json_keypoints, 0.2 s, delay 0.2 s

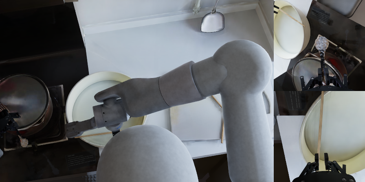R 325 57 123, 16 0 -99, 98 10 16, 13. L 352 363 210, 8 -47 -88, -48 76 -45, 7. Camera -37 40 1196, 41 -6 -91, -15 -99 0
{"right": {"points": [305.2, 56.9, 241.7, 308.7, 55.3, 120.6, 340.8, 58.5, 125.9]}, "left": {"points": [342.4, 419.4, 315.0, 345.3, 373.0, 203.5, 358.2, 352.7, 215.5]}}

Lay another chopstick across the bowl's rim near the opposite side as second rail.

{"right": {"points": [316.4, -8.0, 245.0, 318.1, -11.7, 124.0, 348.8, -4.8, 128.4]}, "left": {"points": [342.5, 419.1, 314.9, 347.0, 370.2, 205.0, 356.6, 355.1, 213.9]}}
